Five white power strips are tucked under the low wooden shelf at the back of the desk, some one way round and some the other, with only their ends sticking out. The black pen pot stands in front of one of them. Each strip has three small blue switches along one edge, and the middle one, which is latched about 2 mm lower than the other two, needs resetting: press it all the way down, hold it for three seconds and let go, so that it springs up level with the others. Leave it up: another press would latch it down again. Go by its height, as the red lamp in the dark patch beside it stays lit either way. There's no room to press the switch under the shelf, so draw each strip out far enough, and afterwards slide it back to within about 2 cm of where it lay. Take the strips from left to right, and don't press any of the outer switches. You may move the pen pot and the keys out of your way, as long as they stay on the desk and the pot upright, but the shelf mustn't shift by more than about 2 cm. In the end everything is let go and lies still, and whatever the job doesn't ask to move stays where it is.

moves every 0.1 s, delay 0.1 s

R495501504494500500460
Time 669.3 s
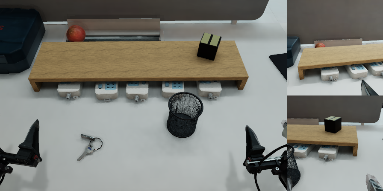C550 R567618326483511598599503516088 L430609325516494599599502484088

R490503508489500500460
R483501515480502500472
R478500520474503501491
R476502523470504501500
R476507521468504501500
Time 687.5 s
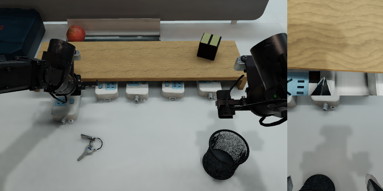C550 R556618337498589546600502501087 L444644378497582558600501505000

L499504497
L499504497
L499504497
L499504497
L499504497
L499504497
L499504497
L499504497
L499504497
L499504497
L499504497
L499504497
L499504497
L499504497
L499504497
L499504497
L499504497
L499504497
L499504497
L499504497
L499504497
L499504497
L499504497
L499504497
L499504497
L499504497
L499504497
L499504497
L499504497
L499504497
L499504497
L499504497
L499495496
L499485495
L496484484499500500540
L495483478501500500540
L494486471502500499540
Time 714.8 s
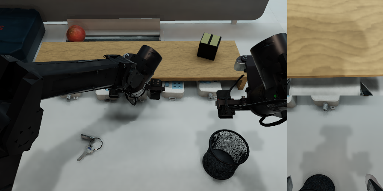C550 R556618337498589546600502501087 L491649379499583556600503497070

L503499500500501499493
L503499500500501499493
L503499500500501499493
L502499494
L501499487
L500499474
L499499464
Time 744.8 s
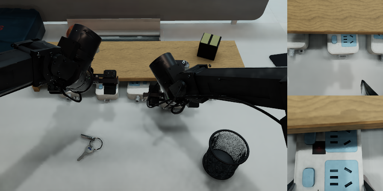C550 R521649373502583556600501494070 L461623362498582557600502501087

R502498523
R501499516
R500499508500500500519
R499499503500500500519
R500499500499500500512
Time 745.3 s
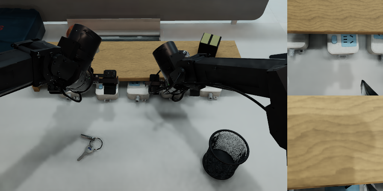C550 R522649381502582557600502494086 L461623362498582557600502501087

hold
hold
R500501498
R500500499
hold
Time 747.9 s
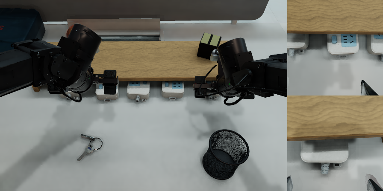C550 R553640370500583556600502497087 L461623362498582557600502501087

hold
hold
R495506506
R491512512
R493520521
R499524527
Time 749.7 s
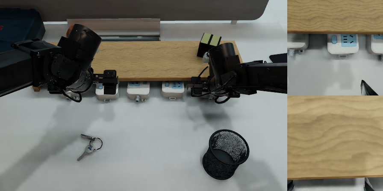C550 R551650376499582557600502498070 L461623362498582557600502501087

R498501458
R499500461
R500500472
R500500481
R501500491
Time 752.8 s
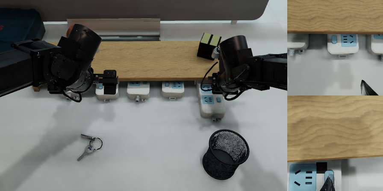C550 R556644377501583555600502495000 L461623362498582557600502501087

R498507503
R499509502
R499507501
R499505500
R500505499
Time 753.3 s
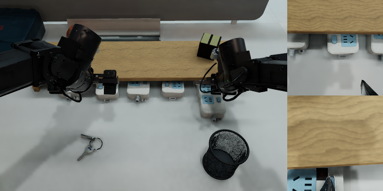C550 R555645378501582557600502496000 L461623362498582557600502501087

R500505499
R500505499
R500504498
R500504498
R500504498
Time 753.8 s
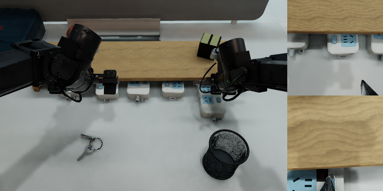C550 R555646378500582558600502496000 L461623362498582557600502501087

R500504498
R500504498
R500504497
R500504497
R500503497
R500504497
R500504497
R500503497
R500503497
R500504497
R500503497
R500503497
R500503497
R500503497
R500504497
R500504497
R500503497
R500503497
R500503497
R500504497
R500503497
R500503497
R500503497
R500504497
R500503497
R500503497
R500503497
R500503497
R500503497
R500503497
R500503497
R500503497
R500503497
R500503497
R500504497
R500503497
R500494496
R500484496
R496483485499500500540
R493482479501500500540
R489485472503500500540
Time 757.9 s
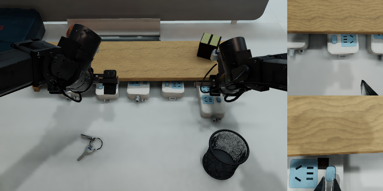C550 R554643372500584554600502498031 L461623362498582557600502501087

R489489468503501500540
R491492473503502500540
R494492481504502500528
R497492491504502500512
R498491498504502501500
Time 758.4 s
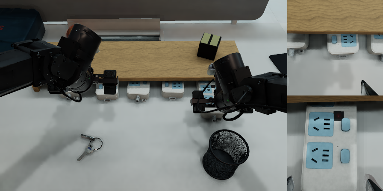C550 R550643358500585553600501499087 L461623362498582557600502501087

R500491503505502501500
R500491504504502500500
R500491506504502500500
R500491506504502500500
R501490506504502500500
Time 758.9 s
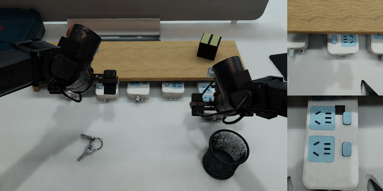C550 R550643357500585553600501498087 L461623362498582557600502501087

R501490506504501500500
R500491505504501501500
R500495504
R500498502
hold
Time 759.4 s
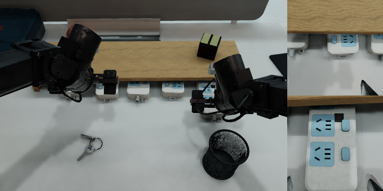C550 R550641359500583556600502497087 L461623362498582557600502501087

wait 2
R500506502
R501512504
R501519503
R500523501
R499519501
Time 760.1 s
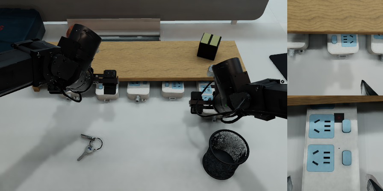C550 R550646360500582557600502496087 L461623362498582557600502501087

R499513502
R500507501499500500475
R500505500499499500475
R500504499499499500486
R499504499499499500493
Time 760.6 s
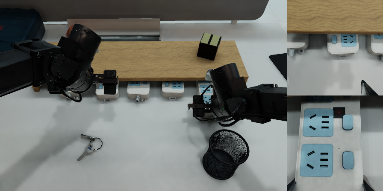C550 R550649361500582557600502496070 L461623362498582557600502501087

R499503499499499500493
R499503499499499500493
R500500503
R500496508
R501497522
R501497535
R502497541
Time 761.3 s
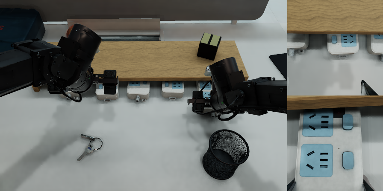C550 R550649369500583556600502496070 L461623362498582557600502501087

R502498539
R502499528
R500501519
R500500508500499499519
R500500502499499500519
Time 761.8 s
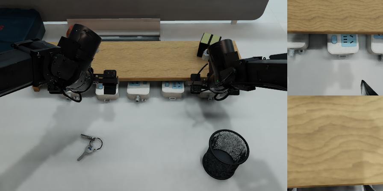C550 R550649381500583556600502497075 L461623362498582557600502501087

R500499500499500500512
hold
hold
hold
hold
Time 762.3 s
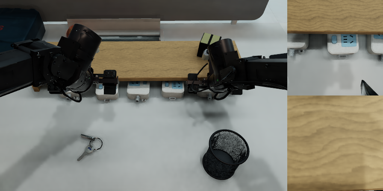C550 R551649381500583556600502496087 L461623362498582557600502501087

hold
hold
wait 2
R500491493
R499483486
R496466474
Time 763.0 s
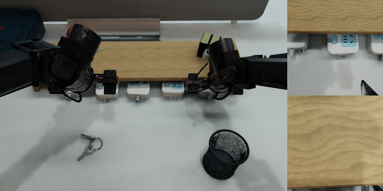C550 R551646379500583556600502497087 L461623362498582557600502501087

R492456465
R489457465
R489464470
R492477478
R495482485
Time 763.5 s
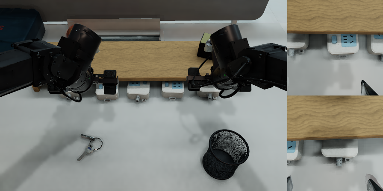C550 R546627366499583556600502498087 L461623362498582557600502501087

R498491492
R500496496
R501499499
hold
R501498501
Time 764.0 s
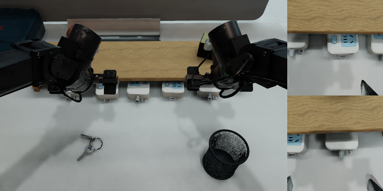C550 R545625364500583555600502497087 L461623362498582557600502501087

R501498501
hold
hold
hold
hold
hold
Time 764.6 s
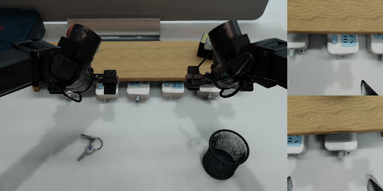C550 R545625364500583556600502497087 L461623362498582557600502501087

hold
hold
hold
hold
hold
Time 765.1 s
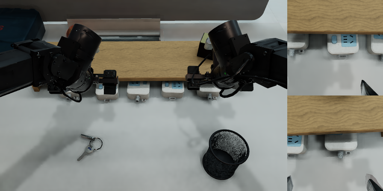C550 R545625364500583556600502497087 L461623362498582557600502501087

hold
hold
hold
hold
hold
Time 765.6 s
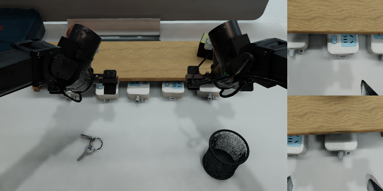C550 R545625364500583556600502497087 L461623362498582557600502501087

done
